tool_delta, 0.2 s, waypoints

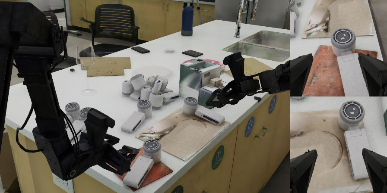R 237 463 964, -55 55 63, 74 -5 68, 62. L -50 465 690, 57 25 79, 79 13 -60, 62. Camera 577, 0 42 91, 100 0 0

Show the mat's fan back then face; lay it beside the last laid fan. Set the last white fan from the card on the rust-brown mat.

R488537509494496492501 L473514514502498484501
